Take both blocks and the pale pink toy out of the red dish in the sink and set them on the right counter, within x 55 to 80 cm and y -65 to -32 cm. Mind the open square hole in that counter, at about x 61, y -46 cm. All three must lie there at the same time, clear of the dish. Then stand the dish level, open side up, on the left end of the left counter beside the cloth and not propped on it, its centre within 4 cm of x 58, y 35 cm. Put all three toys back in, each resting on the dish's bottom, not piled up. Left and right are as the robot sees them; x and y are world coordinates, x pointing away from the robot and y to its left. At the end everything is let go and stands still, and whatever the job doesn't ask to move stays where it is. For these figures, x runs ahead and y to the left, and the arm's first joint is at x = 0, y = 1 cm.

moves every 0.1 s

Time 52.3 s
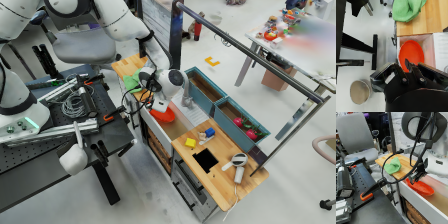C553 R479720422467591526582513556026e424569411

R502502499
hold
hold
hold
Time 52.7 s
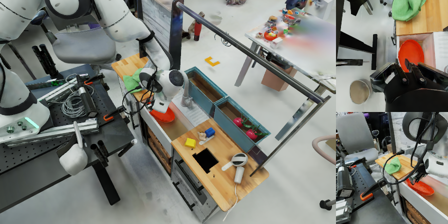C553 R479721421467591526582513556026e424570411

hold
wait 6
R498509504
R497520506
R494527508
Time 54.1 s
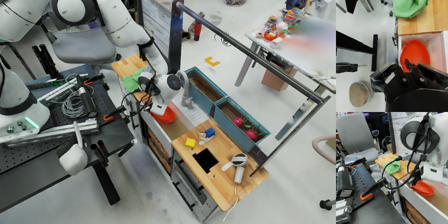C553 R475729424465590526581515556026e426576412

R499512503
R501508502
R502506502
R502505502
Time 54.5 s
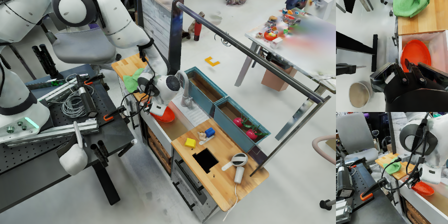C553 R475731424465590525581515556026e426577413

R502505502
R501504501
R501503500
R501502500501499499474
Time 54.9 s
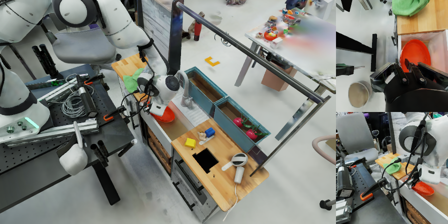C553 R475732424466591525582515556024e426577413

R501501500501499499474
R500500500501499500478
R500499500500499500488
R501499501500500500495
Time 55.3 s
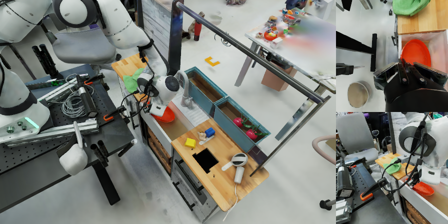C553 R475732424466591526581514557005e426576413

R501499501500500500495
R501499501500500500495
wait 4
R492483496
R482467491
R476448488502500497495
R471432484504500495495
R470426484507500490495
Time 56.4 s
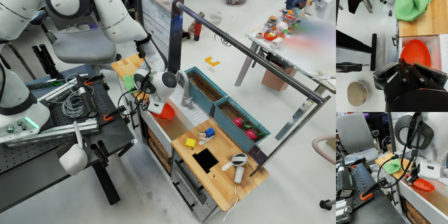C553 R474723423470592527581509557005e423568411

R471427486510500487495
R475435488512500484495
R480443491514500483495
R482460493510501488495
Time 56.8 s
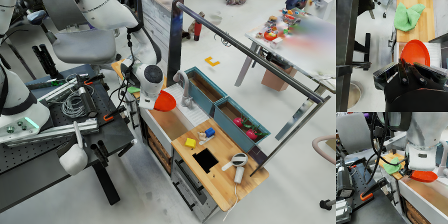C553 R473706421486591538581489557005e416551405

R482474493506500494495
R483485495503500498495
R485492497
R487494498
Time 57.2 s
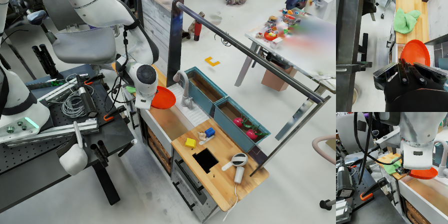C553 R471703420489590541580484557005e414547401

R488495498
R490494497
R494494498
R497495498
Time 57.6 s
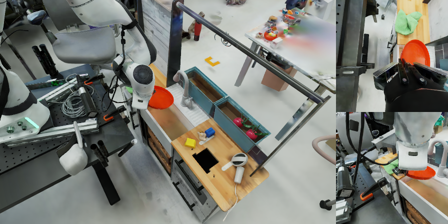C553 R468702420489590542581484557005e413545401

R500497499
hold
hold
R500503501
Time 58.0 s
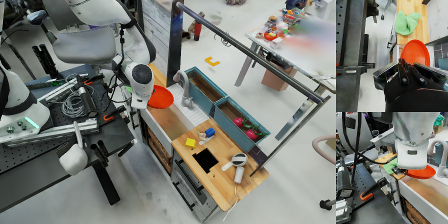C553 R468701419489590542581483556005e412544400

R500503501
R501503500
R501502500
R501502500
R501502500
R501502500
R495497507500498500495
R488492515500497500495
R478485532502493499495
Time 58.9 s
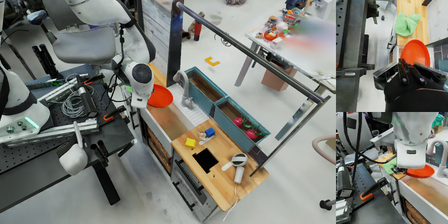C553 R467701422488590542580483558005e411544401

R470477547502490497495
R464474561503487496495
R460474570504486495495
R458479573504485494495
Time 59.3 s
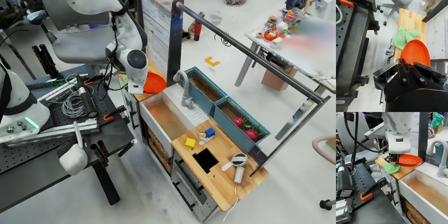C553 R458696441485588545572478566005e406540404

R457484572504485494495
R458490571504485494495
R459494571505485494495
R460499571505484494495
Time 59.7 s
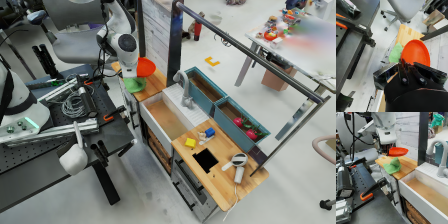C553 R444693464483587547559471575005e401539410

R462503573505484494495
R466512575505485494495
R468521578505485494495
R470536577505486494495
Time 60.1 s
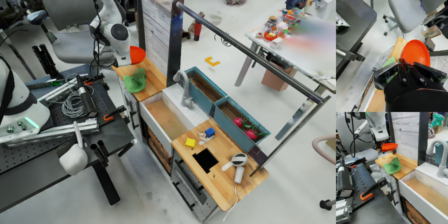C553 R431694486480585549544463582005e398542418

R472548575505487495495
R479563562504489496495
R486574551503492496495
R496572532502495497495
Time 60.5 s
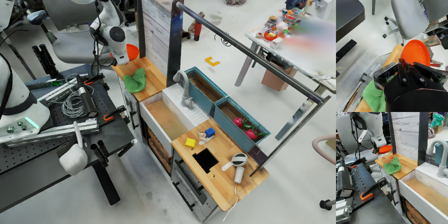C553 R422708503477583550533458585005e402555429

R502567518502497497495
R507553509
R508540505
R508527505
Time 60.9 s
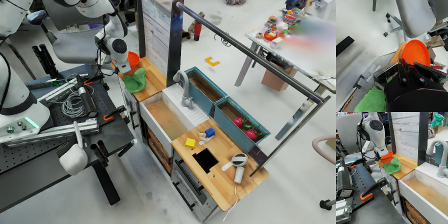C553 R421724504476583550531457585005e407569434

R507520505
R506514504
R505511502
R504508501
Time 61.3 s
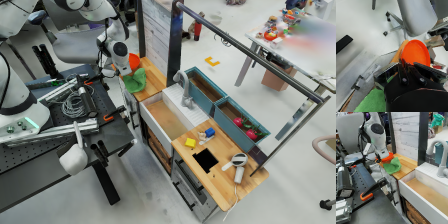C553 R422727505477583551531457585005e408572435

R504506501
R504505502
R503504502
R503504502500500500515
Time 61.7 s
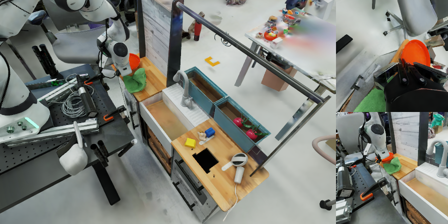C553 R422727505477583551531456585006e408573435

R502504501500500500515
R502504501500500500514
R501503500
hold
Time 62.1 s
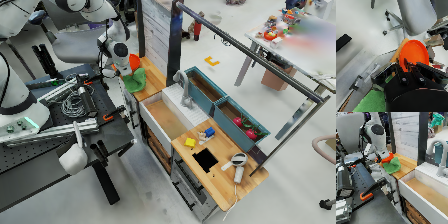C553 R422728505477583551531456584020e408573435

hold
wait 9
R499485489
R498471479
R500448474
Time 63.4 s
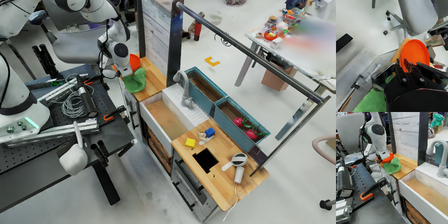C553 R423727503478583551531457585020e408571434

R502428472499500500500
R515425461497500499500
R525429450494501500500
R534443439492501500506
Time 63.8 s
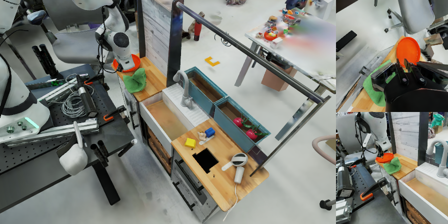C553 R432710494481586548527458586021e405556427

R539455433492502501506
R541466431491502501506
R542474431491502501500
R543480433491502501505
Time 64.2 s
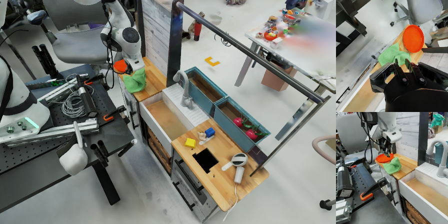C553 R449701474485591540526465590029e403547419

R544484434491503500500
R545488435491503500505
R546491436491503500500
R548493437491502500505
